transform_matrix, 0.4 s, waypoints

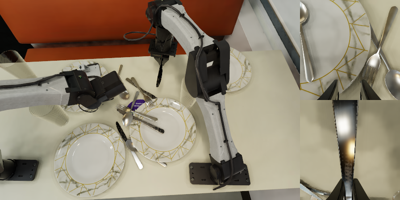R 422 -175 81, -5 1 -100, -18 -98 0, 11. L 285 64 86, 59 18 -79, 28 -96 0, 25. Camera -47 -145 688, 44 2 -90, 2 -100 -2
right matrix: 0.983 -0.176 -0.045 0.422 -0.175 -0.984 0.009 -0.175 -0.046 -0.001 -0.999 0.081; gripper: 0.011
left matrix: 0.756 0.282 0.590 0.285 0.220 -0.959 0.177 0.064 0.616 -0.003 -0.788 0.086; gripper: 0.025

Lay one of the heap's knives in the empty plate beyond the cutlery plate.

right matrix: 0.997 -0.076 0.002 0.452 -0.076 -0.997 -0.003 -0.223 0.002 0.003 -1.000 0.079; gripper: 0.000
left matrix: 0.863 0.117 0.491 0.278 0.101 -0.993 0.059 0.025 0.494 -0.001 -0.869 0.079
